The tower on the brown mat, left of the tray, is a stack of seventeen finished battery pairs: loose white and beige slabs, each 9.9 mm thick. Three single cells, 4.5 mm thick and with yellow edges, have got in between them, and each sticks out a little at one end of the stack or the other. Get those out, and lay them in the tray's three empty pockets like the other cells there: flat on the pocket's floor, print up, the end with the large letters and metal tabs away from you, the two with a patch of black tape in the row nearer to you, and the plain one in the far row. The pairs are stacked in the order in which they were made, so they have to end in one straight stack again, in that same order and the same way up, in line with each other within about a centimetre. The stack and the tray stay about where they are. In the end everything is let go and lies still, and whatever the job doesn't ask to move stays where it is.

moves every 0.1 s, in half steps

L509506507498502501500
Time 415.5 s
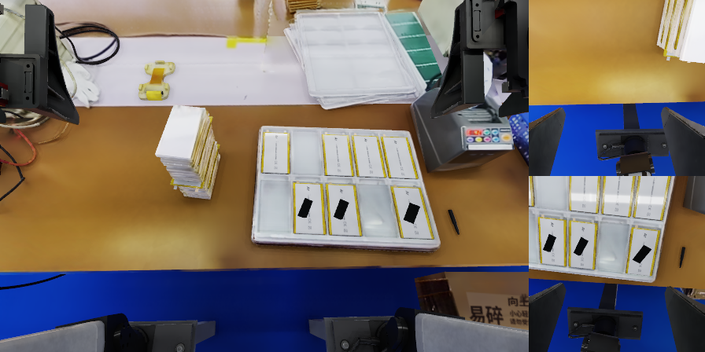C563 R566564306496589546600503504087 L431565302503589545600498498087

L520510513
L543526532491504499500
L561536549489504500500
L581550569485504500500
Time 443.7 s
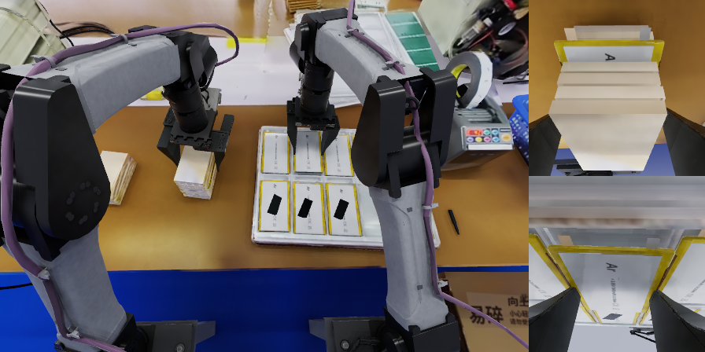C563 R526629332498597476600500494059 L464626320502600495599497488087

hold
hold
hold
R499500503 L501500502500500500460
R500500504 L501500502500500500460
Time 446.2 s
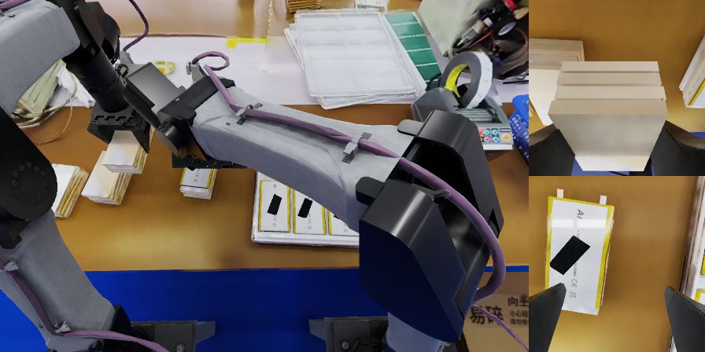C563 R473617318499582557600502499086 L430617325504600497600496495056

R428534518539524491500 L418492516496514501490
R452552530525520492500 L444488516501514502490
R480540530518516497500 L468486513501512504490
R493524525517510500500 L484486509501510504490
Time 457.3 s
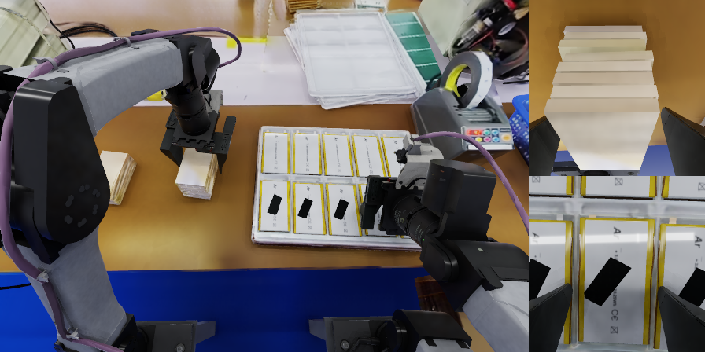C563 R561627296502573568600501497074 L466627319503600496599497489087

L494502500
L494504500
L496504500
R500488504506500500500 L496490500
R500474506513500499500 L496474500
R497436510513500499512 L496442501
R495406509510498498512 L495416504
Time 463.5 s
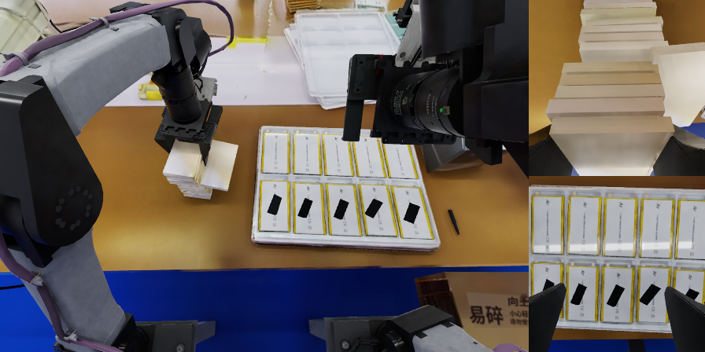C563 R543580311502573568600500497086 L463618319501600494599498486056

L522494511
L522492506503496497490
L522490506505496496490
L522490506505496496490
L522490506506496498490
L522490506505496496490
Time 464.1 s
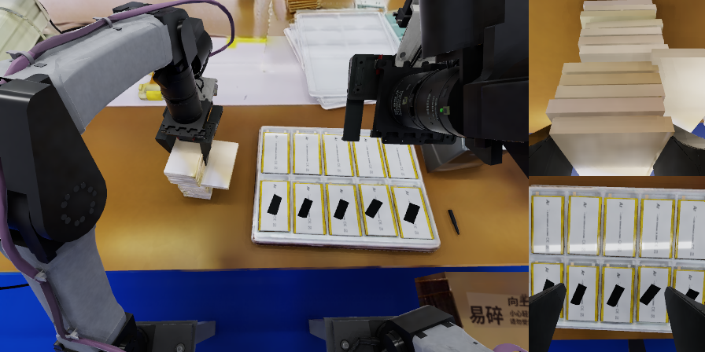C563 R543580311502573568600500497086 L463618319501600493599498487056

L520490507505498496490
L517490506
L512492504
L505492502
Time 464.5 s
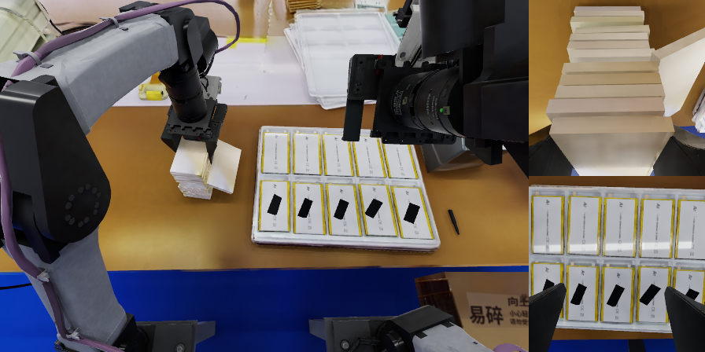C563 R543580311502573568600500497086 L466619320502600495599498488056

L498492501
L494486500
L494484500
L496484500
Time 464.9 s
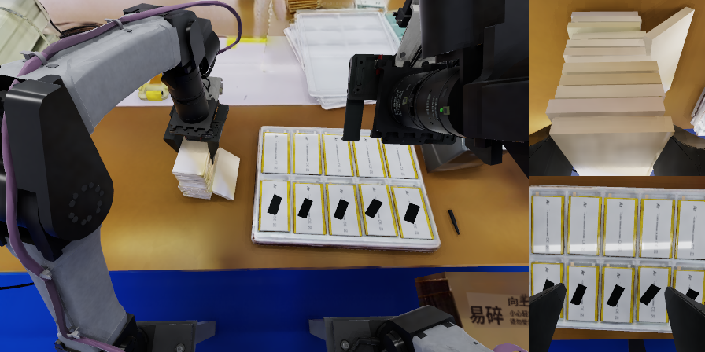C563 R543580311502573568600500497086 L466619320502600495599497488056

R490508506498500501460 L497472499508502499490
R478516511494500502460 L498458501512502497490
R450536526486502508460 L498430501522502496490
R428550540478504511460 L496402501529502493490
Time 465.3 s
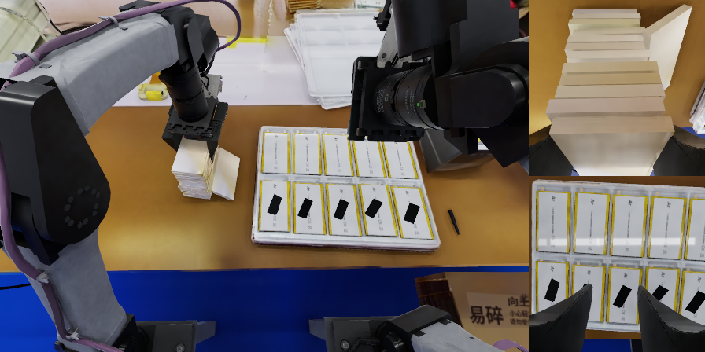C563 R538584314500577564600501499029 L466616320503600498599497488056

R402568552472506516467 L470408506527500493490
R387580556466508518487 L443430508518500497490
R377584558463508521500 L398462515506500500490
R372584558461508522500 L362480516497500503490
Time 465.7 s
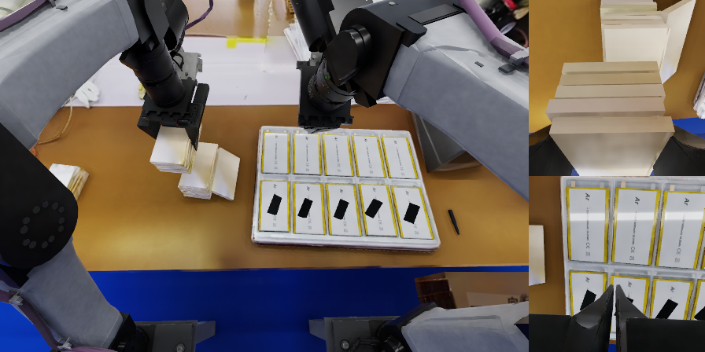C563 R519597324495588547600506498002 L457607321506600504599495490056

R372582558462510524500 L340486521493504505490
R370582558462510524500 L332496526491508506490
R370582556462508524500 L346510525489512504490
R369584555462508524500 L359516520487512505490
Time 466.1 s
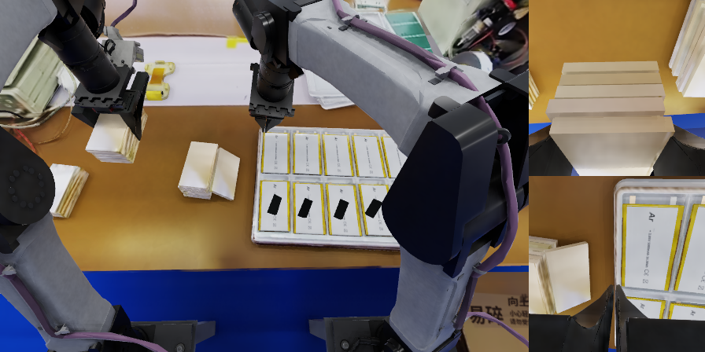C563 R499611336488596527599514493002 L430604324505600499600495494056

R387596536471506520500 L397512513491514504490
R405608521479506517500 L427508512495512504490
R437600504487506510500 L461506505497510503490
R457586500494506507500 L482506503497508503490
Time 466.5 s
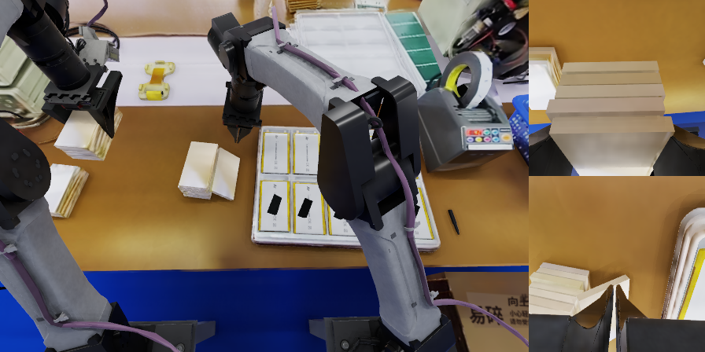C563 R484627340481597518597521491002 L419604326505600497599495491056

R481566497497506503500 L490508502497506503490
R500562489493504499500 L492510501497504503490
R509552486490504496500 L491510499495502504490
R510542487492504497500 L493510499
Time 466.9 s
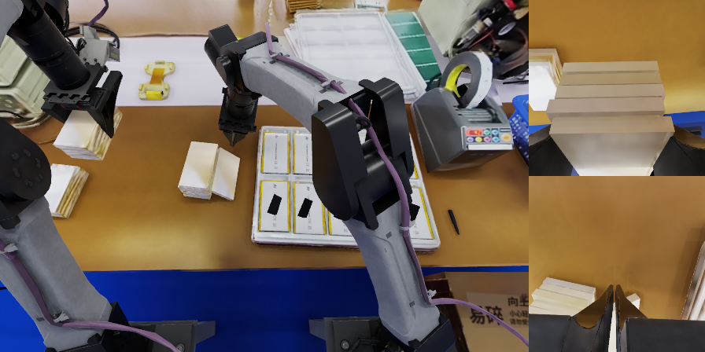C563 R482632341480596519597522490002 L419605326505600497599495489056

R508536488492504497500 L493508499
R510532487492504497500 L493504499
R508528488492502497500 L496500500
R510528487492502497500
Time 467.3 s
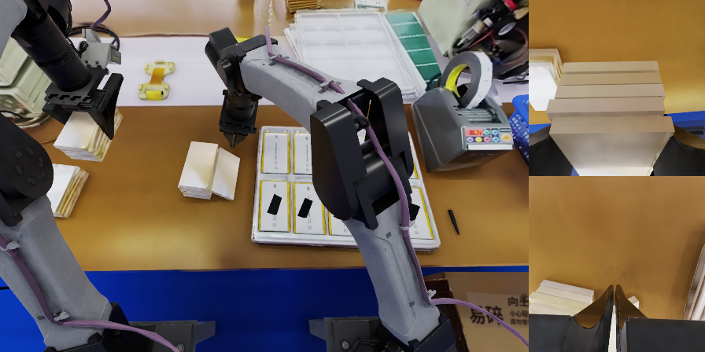C563 R482633340480596519597522490002 L418605326504600496599496489056

R509526490494502496500
R506520493
R504512499
hold
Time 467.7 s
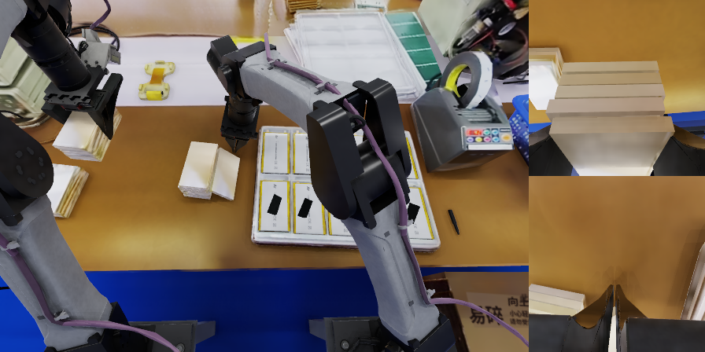C563 R483636339482597516597520488002 L418605326503600496599496489056

hold
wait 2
R500500494
R499498486
R496496467
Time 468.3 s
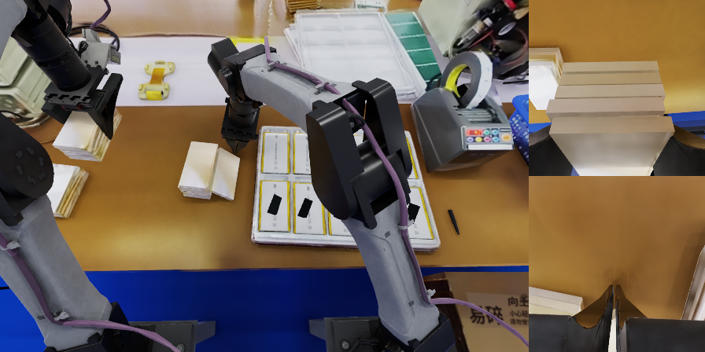C563 R483637339482597517597521488002 L418605326503600496599496489056

R494492453
R492492436
R489492429
R489492429
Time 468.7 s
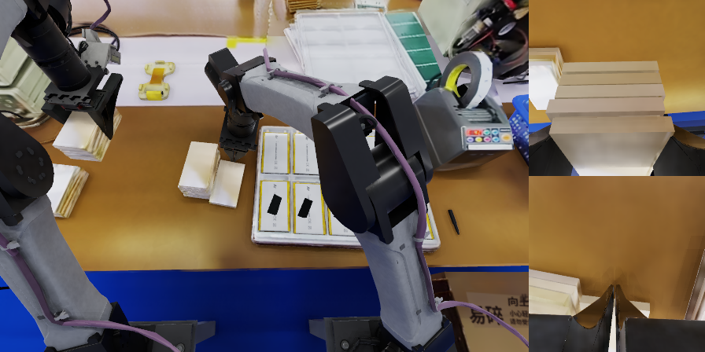C563 R482637332481597517597522488001 L418605326503600496599496489056

R491490430
R500500500500500500500
R500500500500500500500
R496498512
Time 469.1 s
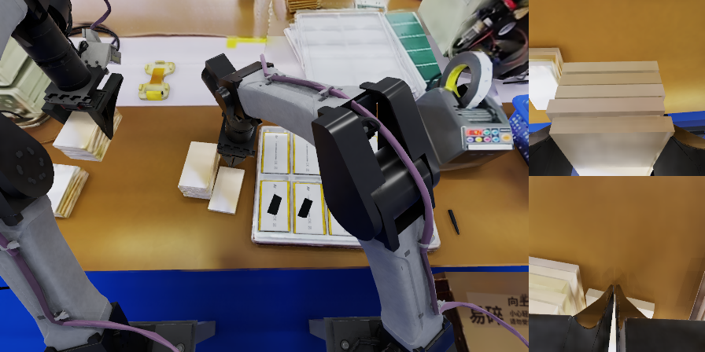C563 R481637329480597516597522487001 L418605326503600496599496489056

R497498510
R497498510
R497492510504498499540
R497488508504496499540
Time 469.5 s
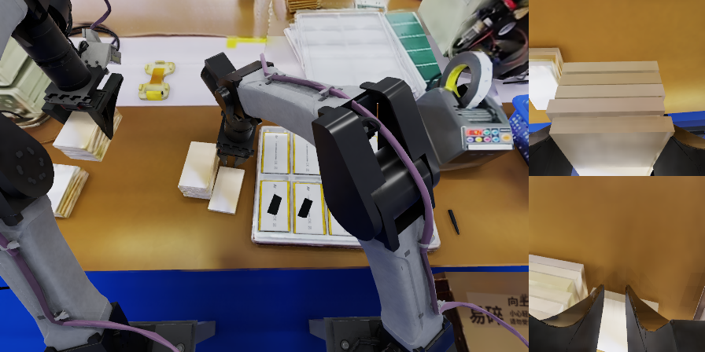C563 R480636329478596516596524488029 L418605326503600496599496489056

R503490501504498494540
R507496495503498492540
R510498494503498492540
R514502488503498490521
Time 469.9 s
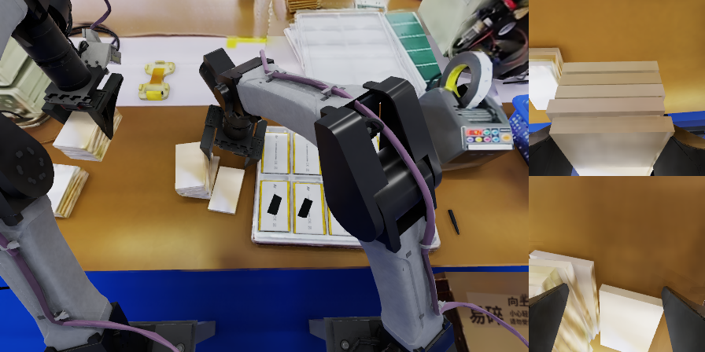C563 R479634329477596517596525488083 L418605326503600496599496489056

R516506481503498490506
R514508477500498489500
R515508473500498489500
R513508469498498490500
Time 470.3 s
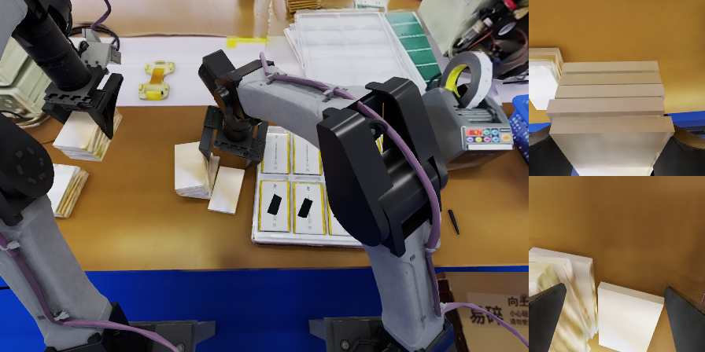C563 R480634328477596519596525488086 L418605326503600496599496489056

R513508467498498490500
R508508467497498493500
R508508467497500493500
R507508465497500493500
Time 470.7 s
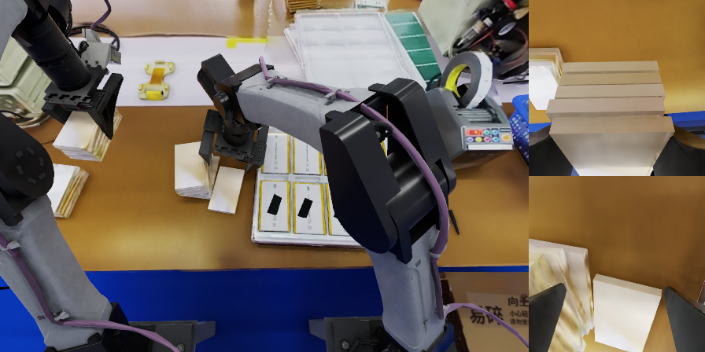C563 R480635326479596519596524489086 L418605326503600496599496489056

R500500500500500500500
R500500500
hold
hold
R505492502500500500493 L496512495
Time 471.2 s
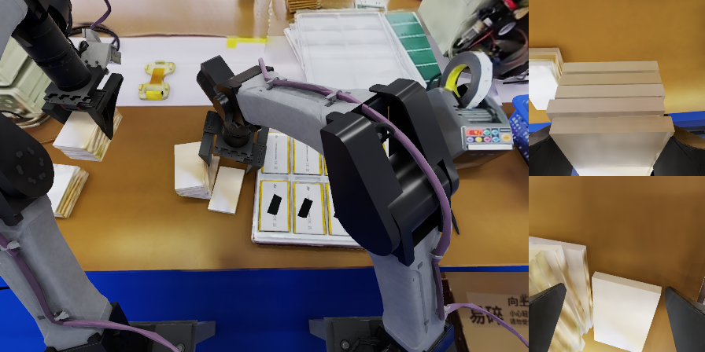C563 R480635325479596519597524489085 L418605326503600496599496489056

R510482504500502500493 L494524491
R514460503 L488552477
R515438500 L483568462
R519408510 L480568450
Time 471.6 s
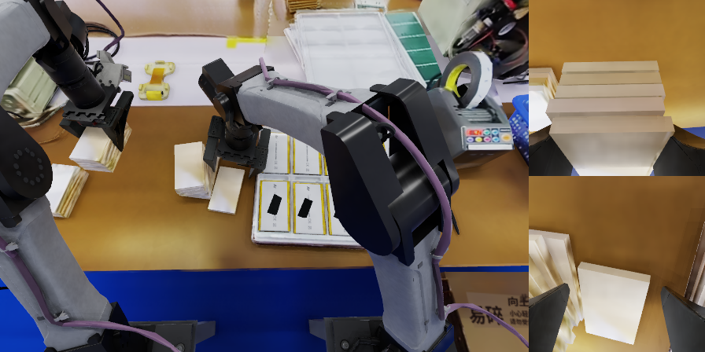C563 R483634322482598513597519487079 L418619325504600493599495489056

R517380521512500508500 L476556445
R535354518520500507500 L474542452507500501490
R550336512526500505500 L477538458507502501490
R571350484541498494500 L486532469
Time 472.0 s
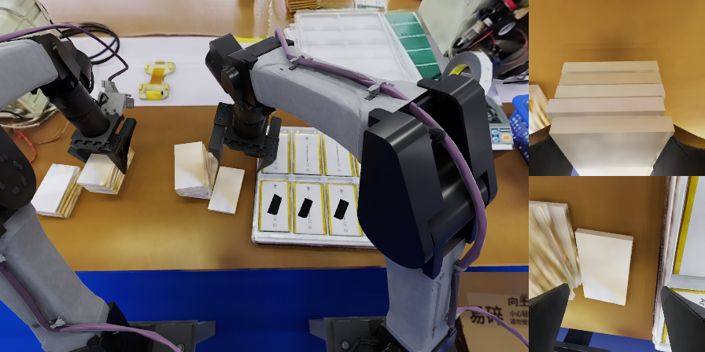C563 R489620320482597515597520486079 L415631319504600493599495489056

R588378463554500485500 L490530476
R610410437558502473500 L493520483
R619430431559504465500 L494514485
R615442437559506464500 L494512485
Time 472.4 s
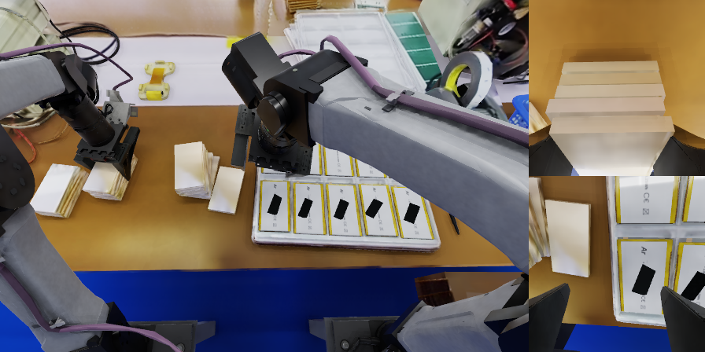C563 R504609308492592539599513490079 L415636318504600495599496488056

R612444447559508464500 L493512483
R591450468549508472500 L494508485
R569456483539508478500 L495504483
R544466502526508485500 L495502483
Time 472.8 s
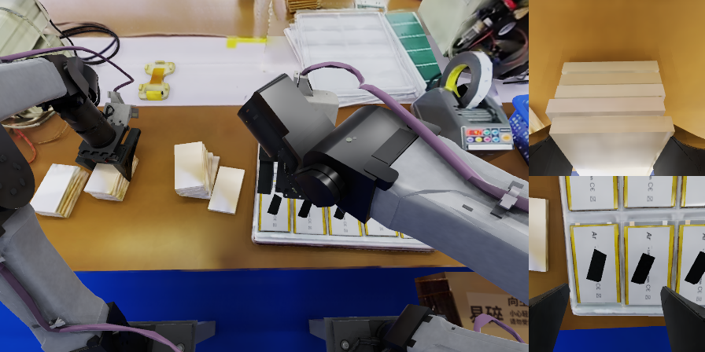C563 R515605300503583556600502491079 L415637318504600495599496488056

R528474506518504491500 L495502483
R517476506513504495500 L495502483
R515476505512502497500 L495502483
R510474504512502497500 L495502483
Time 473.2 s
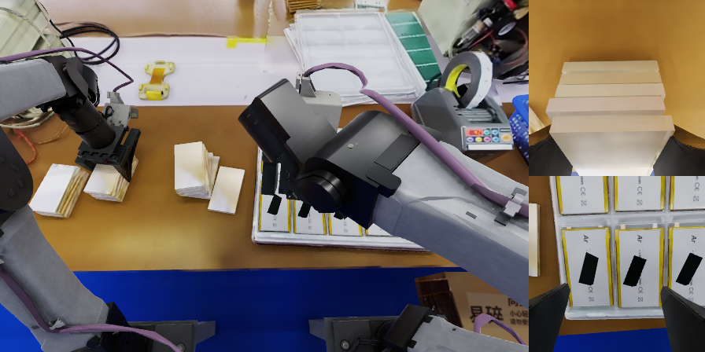C563 R517605300506581558599500489079 L414637318504600496599496488056

R510474504512502497500 L494502485
R508478503510500498500 L496502491
R505486502 L498502494
R503494501 L499502496
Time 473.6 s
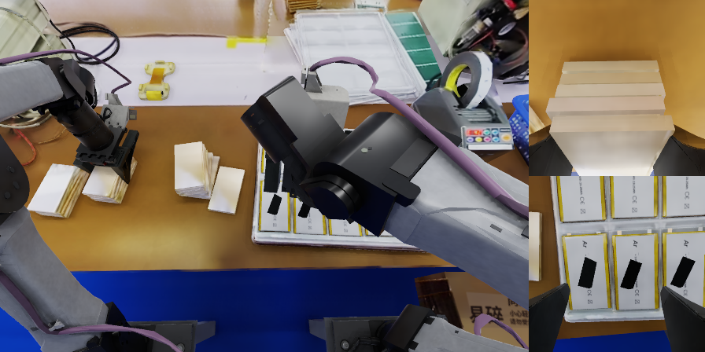C563 R518602301507579561599500488079 L414637317504600496599495488056

L499502496
hold
hold
L499502498498500501532
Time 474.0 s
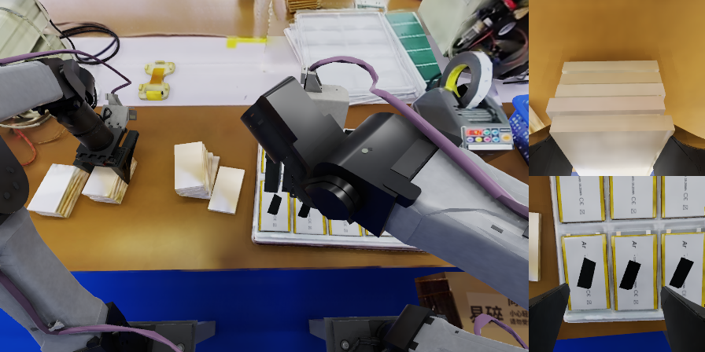C563 R518602301507578562599499489079 L414637317504600496599496488061

L497502499498500501532
L500502500500498500522
L505502502
L507502501
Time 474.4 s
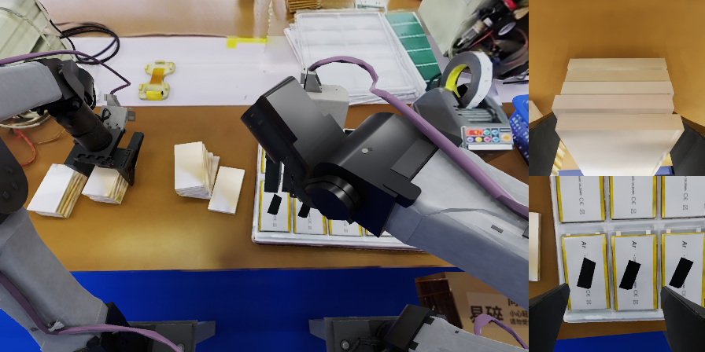C563 R518602301507578562599499489079 L413637316503600496599497488087

L507502501
L505502502
L505502502
L505502502
L505490502
L504478500
L501442504
L499410513
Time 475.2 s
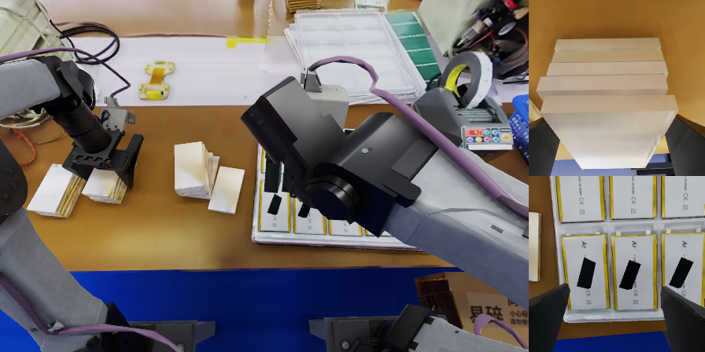C563 R518602301507578562599499489079 L414633313504599490599495488087

L499378529512502502500
L501364534514502503500
L522388539513502501500
L539418545512500502500
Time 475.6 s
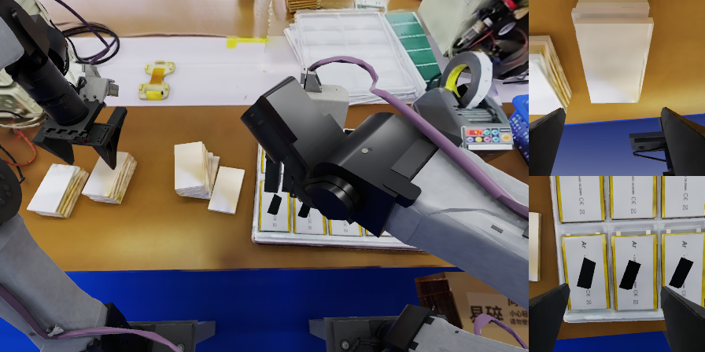C563 R518602301507578562599499489079 L414614316503600493599496488087

L577456553509502501500
L604480562506500500500
L622500563
L627514564499494498500
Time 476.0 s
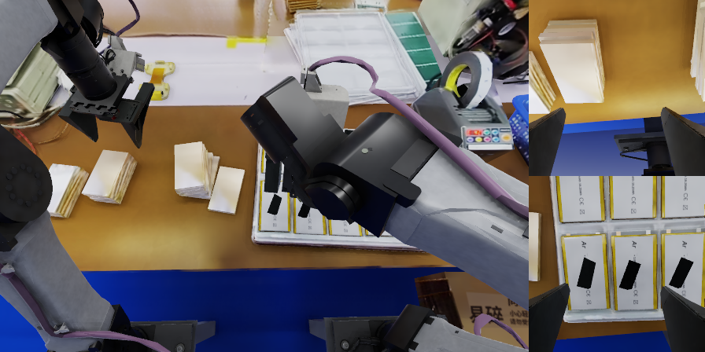C563 R518602301507578562599499489079 L431607324502600497599498485087

L629524554497492497500
L633524546497492497500
L626524529497492499500
L616526516497492499500
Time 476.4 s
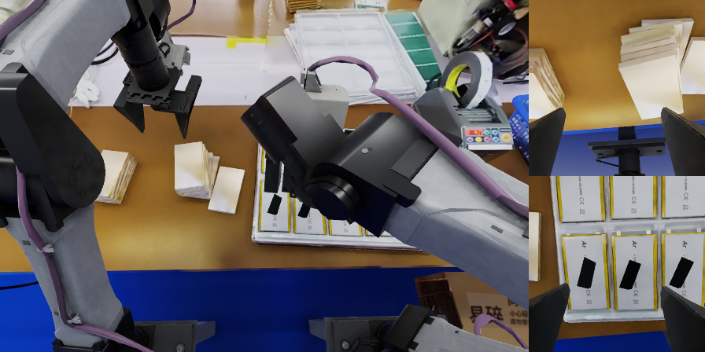C563 R518602301507578562599499489079 L452609330502600497599498484087

L587524506497492499500
L561522506497492499500
L533520508497492499500
L516520509496494500500
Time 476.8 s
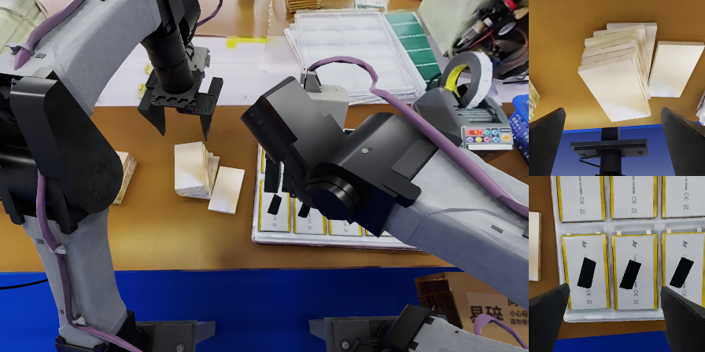C563 R518602301507578562599499489079 L460609329502600497599498487087

L511520511
L511520511
L510520509
L510518509
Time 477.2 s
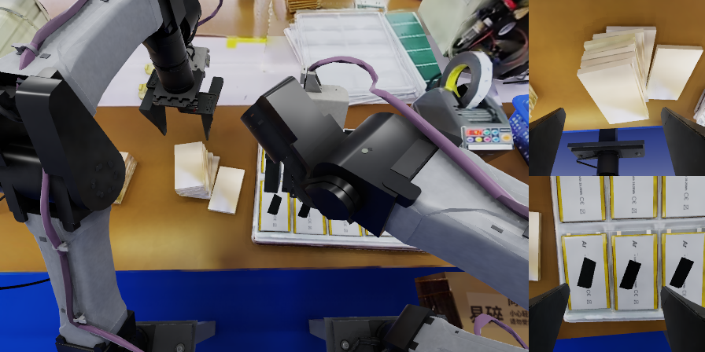C563 R518602301507578562599499489079 L461610330502600497599498489087

L509516507
L508508503
L505502502
hold
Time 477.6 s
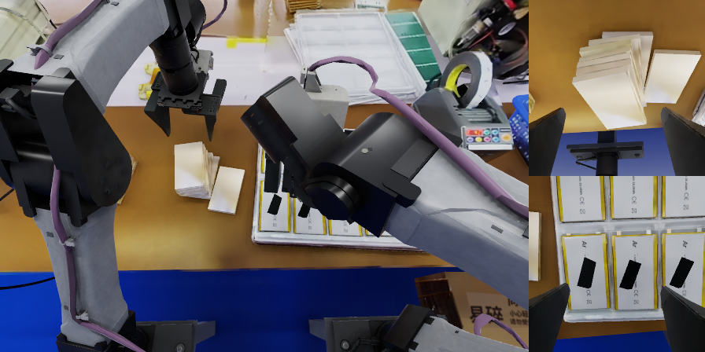C563 R518602301507578562599499489079 L462612330502600496599498488087

hold
hold
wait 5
L493510494500494500500
L488520487500486500500
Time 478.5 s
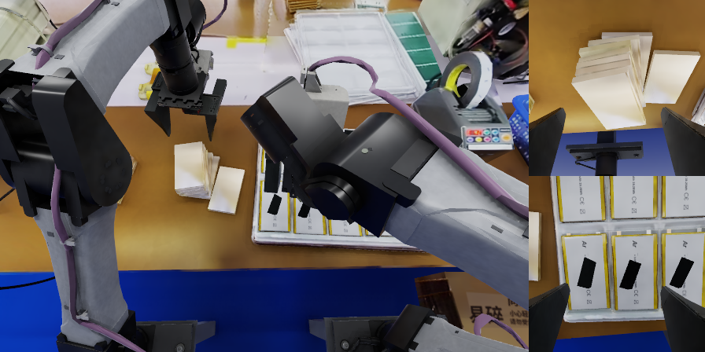C563 R518602301507578562599499489079 L462613330502600495599498489087

L483536474498480501500
L483536468500476500500
L486530475504482499500
L488528486508486499500
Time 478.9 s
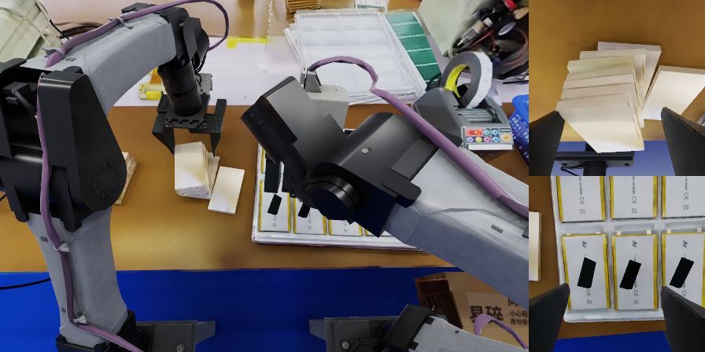C563 R518602301507578562599499489079 L462624327502600493600498497087

L488532492506492500500
L487538490504494499500
L488530492
L487524490
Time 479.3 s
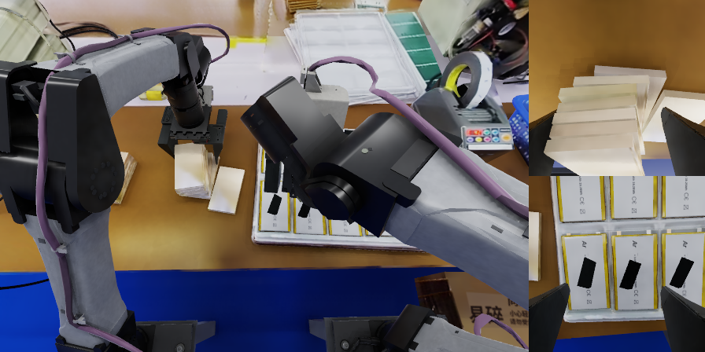C563 R518602301507578562599499489079 L462632327502600494600498498087

L486516493
L486516493
L486508493
L486504493
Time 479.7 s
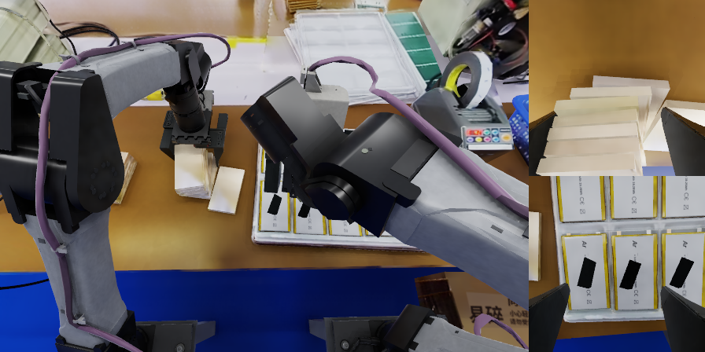C563 R518602301507578562599499489079 L462635326503600495600497498087

L487498494
L487498494
L487498494
L487498494
L490496496
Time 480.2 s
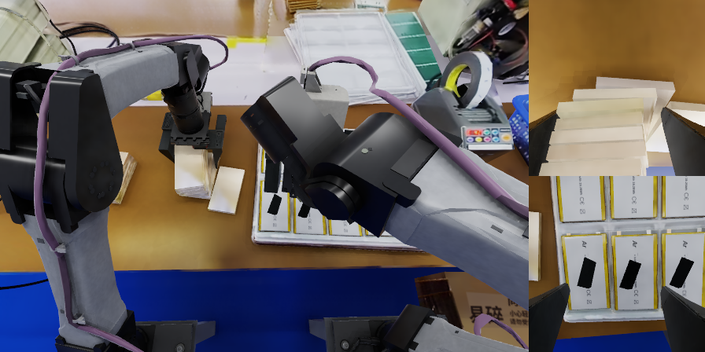C563 R518602301507578562599499489079 L461635326503600494600497500087

L493492499
L495492498
L496492500
L496492501
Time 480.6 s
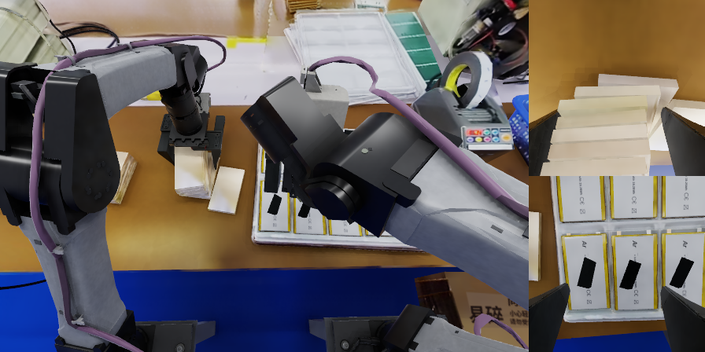C563 R518602301507578562599499489079 L461635325504600494600496500087

L497494503
L497494503
L499498503
hold
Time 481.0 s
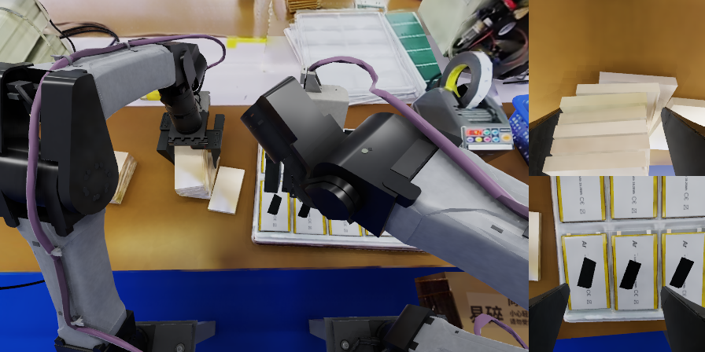C563 R518602301507578562599499489079 L461635325504600495600496500087

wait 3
L505498502500502500500
L512498502500504500500
L514498503500506500494
L515498505500508500494
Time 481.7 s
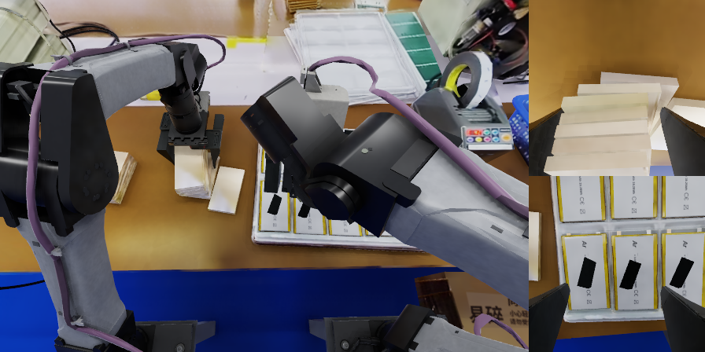C563 R518602301507578562599499489079 L460635325503600495600497500083

L516498507500510500491
L519498510502512499495
L522498511502512499492
L523500510500514500494
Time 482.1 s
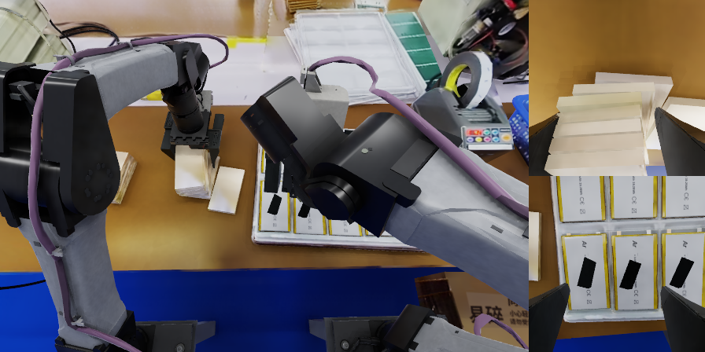C563 R518602301507578562599499489079 L461634326503600496600497498073

L524500512500514500492
L526502511500514500495
L529508508499514498493
L528510506497514497495
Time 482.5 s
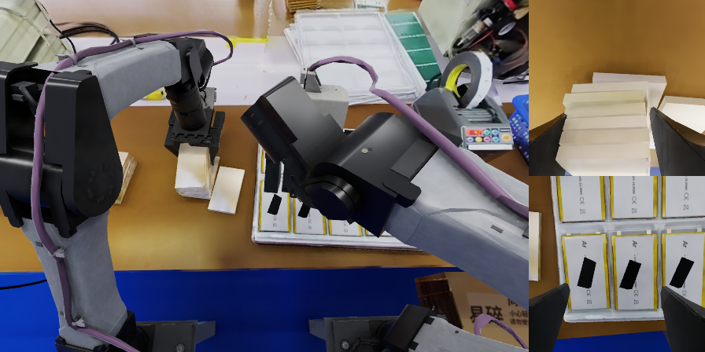C563 R518602301507578562599499489079 L462633327501600498600499494065

L528510506497512497495
L531512507497512497500
L527514504494510496494
L525516503494508496495
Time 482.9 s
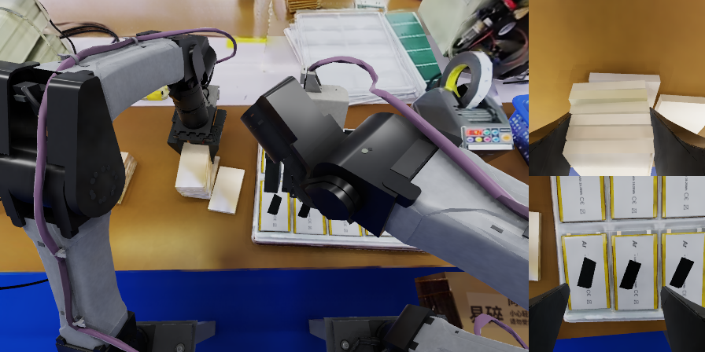C563 R518602301507578562599499489079 L463632328500600499600499491060

L522518502494508496500
L522518500494506496500
L522518500494506496500
L521518498494506496493
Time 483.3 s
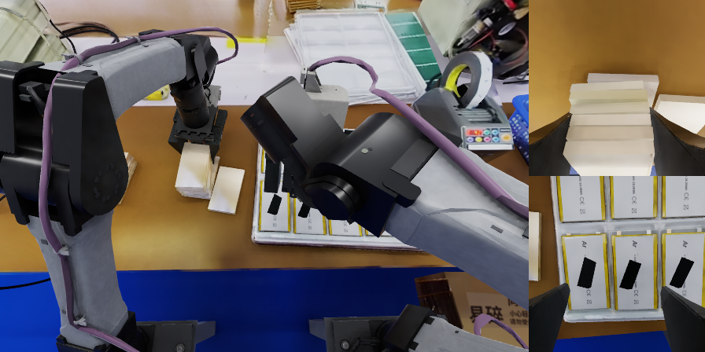C563 R518602301507578562599499489079 L463632328500600498599500490059

L518518497494504496493
L516516496496502495494
L513516495496500495504
L513516495496500495500
L513516495496500495500
L513516495496500495500
L513516495496500495500
L513516495496500495500
L513516495496500495500
L513516495496500495500
L513516495496500495500
L513516495496500495500
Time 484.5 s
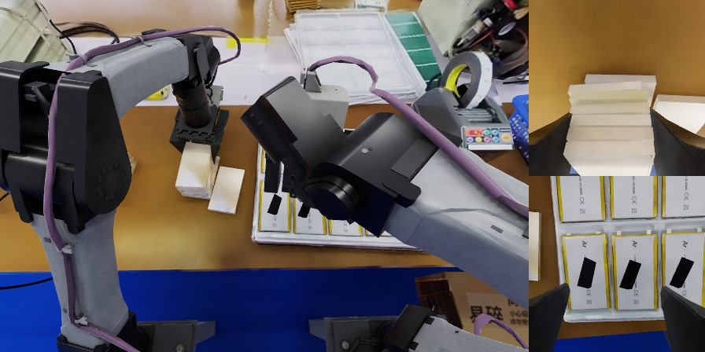C563 R518602301507578562599499489079 L464632328500600497599500488059

L501508497496500495529
L491502499496498495529
L487498501497498497518
L479496502
